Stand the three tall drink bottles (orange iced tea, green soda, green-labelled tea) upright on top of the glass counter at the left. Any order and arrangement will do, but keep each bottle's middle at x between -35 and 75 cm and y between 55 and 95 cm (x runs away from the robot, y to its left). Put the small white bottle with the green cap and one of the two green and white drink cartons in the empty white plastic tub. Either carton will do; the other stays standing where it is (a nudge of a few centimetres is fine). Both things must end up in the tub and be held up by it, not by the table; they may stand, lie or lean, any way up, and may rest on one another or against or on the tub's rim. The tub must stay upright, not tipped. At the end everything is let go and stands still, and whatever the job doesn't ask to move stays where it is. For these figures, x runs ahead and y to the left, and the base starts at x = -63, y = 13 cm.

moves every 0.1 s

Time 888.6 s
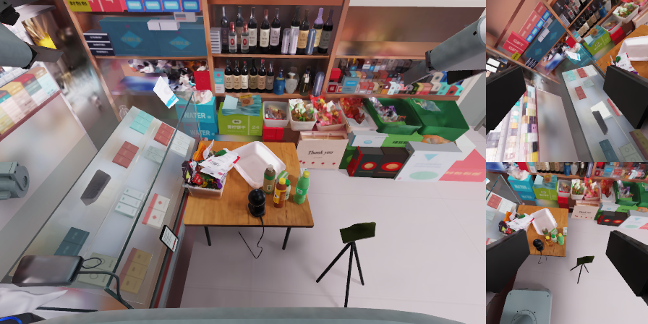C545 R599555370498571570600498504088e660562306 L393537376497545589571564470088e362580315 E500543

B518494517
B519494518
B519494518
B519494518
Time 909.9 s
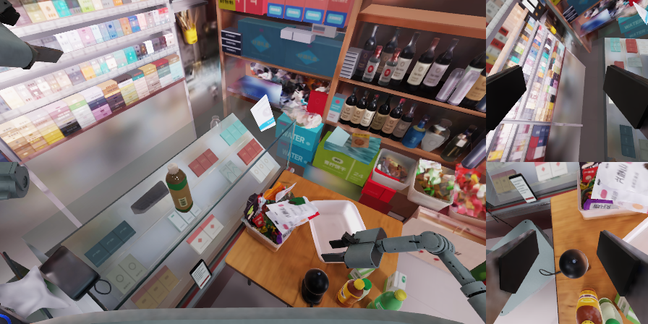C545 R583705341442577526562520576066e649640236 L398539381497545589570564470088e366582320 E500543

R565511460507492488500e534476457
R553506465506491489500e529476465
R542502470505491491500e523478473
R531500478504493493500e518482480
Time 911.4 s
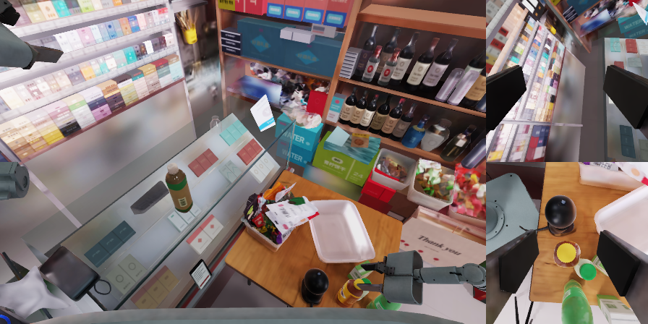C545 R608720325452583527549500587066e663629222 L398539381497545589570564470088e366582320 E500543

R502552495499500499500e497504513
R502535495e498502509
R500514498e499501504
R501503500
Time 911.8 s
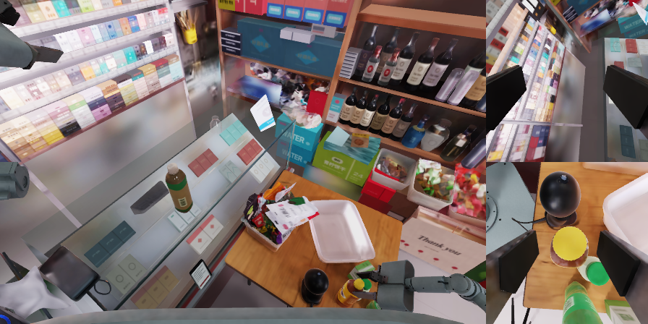C545 R608732324452584526549501587066e662630225 L398539381497545589570564470088e366582320 E500543

hold
hold
hold
R500500501500500499460
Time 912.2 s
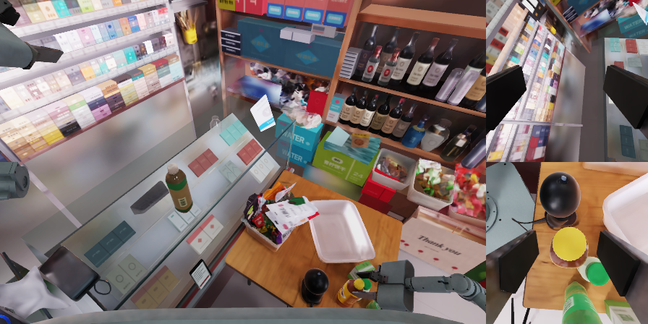C545 R609732324453584526549501587058e662630225 L398539381497545589570564470088e366582320 E500543

R500500500500500499460
R500500500500500500460
R500500500500500500470
R499500500500500500471
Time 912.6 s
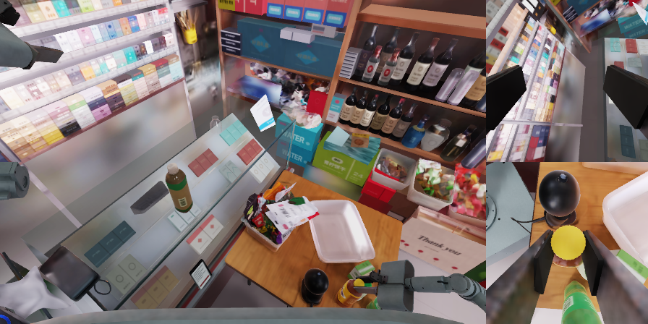C545 R609732324453584526549500587030e663629225 L398539381497545589570564470088e366582320 E500543

R499500500500500500471
R500488501
R499477501
R498463501501498500490
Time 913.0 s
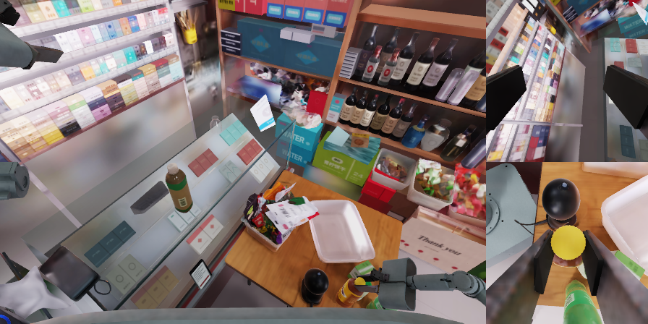C545 R608725324453584526549501587030e666626225 L398539381497545589570564470088e366582320 E500543

R498452499501497500490
R496447499500496499490
R494446499500495499490
R492446501501495500490
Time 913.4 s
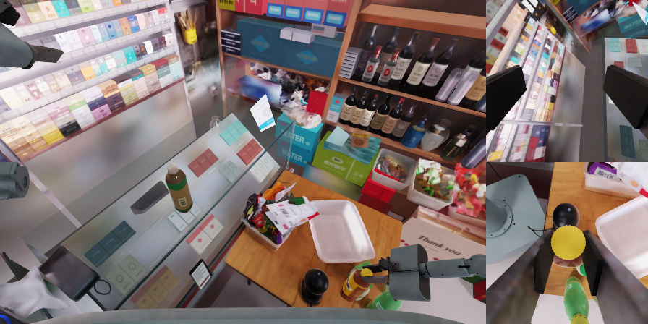C545 R606703323452584523544500590030e676615227 L398539381497545589570564470088e366582320 E500543

R491446501501495500490
R488447503500494500490
R486447505500494499490
R485447510501494499490
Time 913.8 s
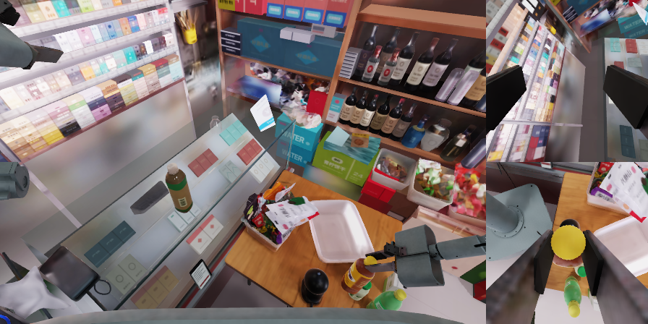C545 R600681325450585519537501593030e683606235 L398539381497545589570564470088e366582320 E500543

R484448512501493500490
R482449516501493500490
R480449519501494500490
R480450523501494500490
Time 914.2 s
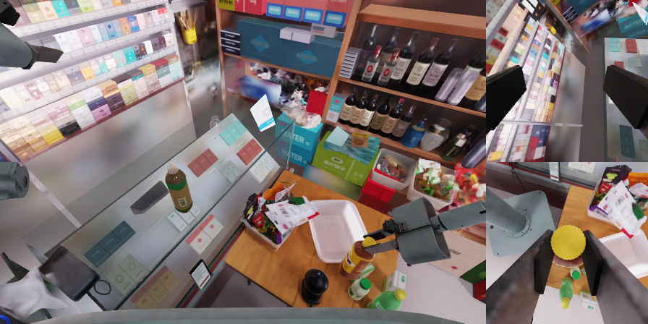C545 R593661330450585513528501596030e682605250 L398539381497545589570564470088e366582320 E500543

R478451526502494501490
R477452529502494501490
R477453530501494501490
R477455532501494501490
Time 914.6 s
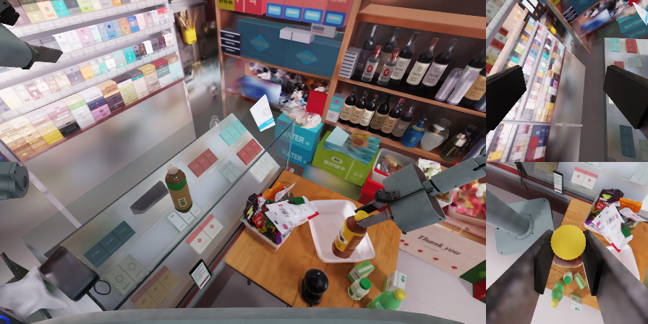C545 R584642341448585509519501598030e674609270 L398539381497545589570564470088e366582320 E500543

R477456534501494500490
R477458536501494500490
R477458537501494501490
R477460537501495501490
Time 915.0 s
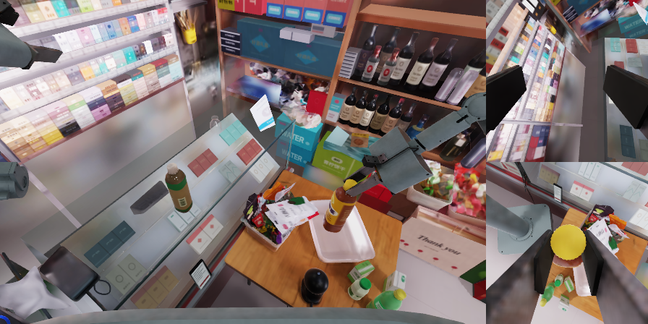C545 R576626356447585505511501599030e661606293 L397539381497545589570564470088e366582320 E500543

R478461538501496501490
R480465535501497501490
R482469531501497500490
R489483517
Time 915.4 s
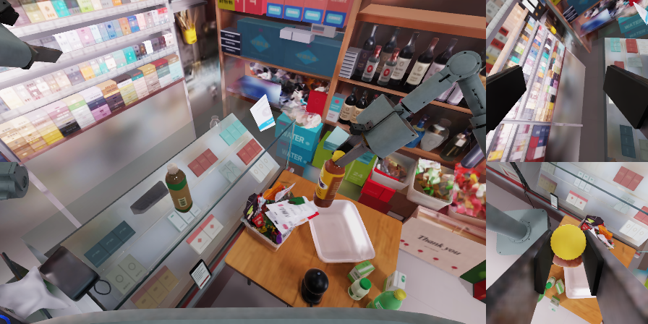C545 R568614369447585503507500600030e649600308 L397539380497545589571564470088e366582320 E500543

R496494505
hold
hold
hold
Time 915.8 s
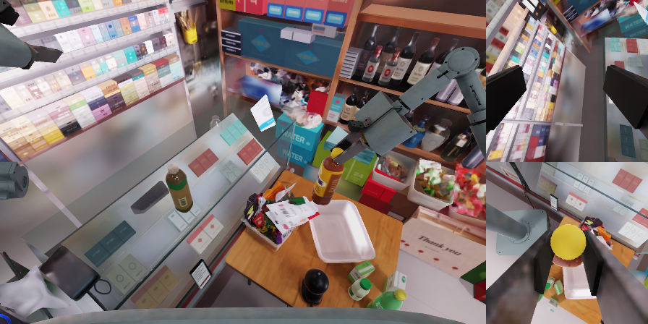C545 R568613369447585503507501600030e647599310 L397539381497545589571564470088e366582320 E500543

R493500505499502501490e495501503
R473503519498505504490e481502511
R447506534496509506490e463502520
R422510544494511506490e444499528
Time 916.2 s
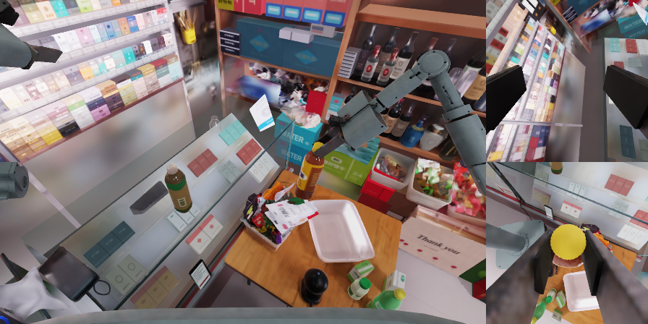C545 R553616380442582506517505598030e636599315 L397539381497545589571564470088e366582320 E500543

R401514546494512505490e429494532
R386518542494513503490e419488530
R379521533496513500490e411482525
R380522523499512497490e409476517
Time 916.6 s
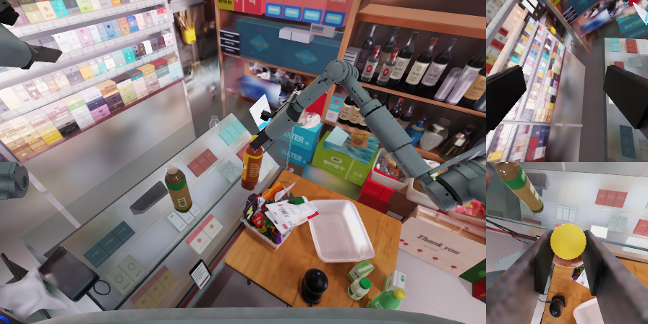C545 R507625398443581513538513592030e604594326 L397539380497545589571564470088e366582320 E500543

R387520511502509495490e412472509
R401517503504507493490e419471501
R420512498506506494490e432473495
R441507495506504496490e451480493
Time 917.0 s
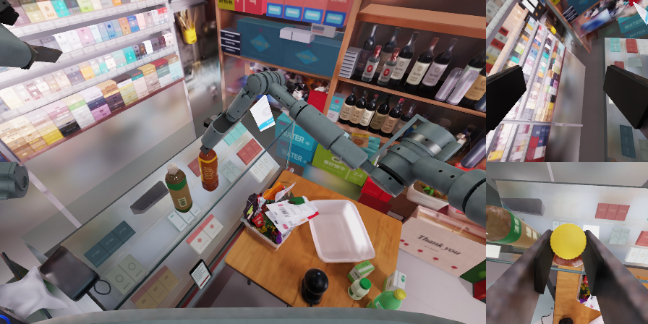C545 R469632400451584524549504587030e574584327 L397539380497545589571564470088e366582320 E500543

R466503496504502497490e470487494
R487500498e487494497
R497499499
hold
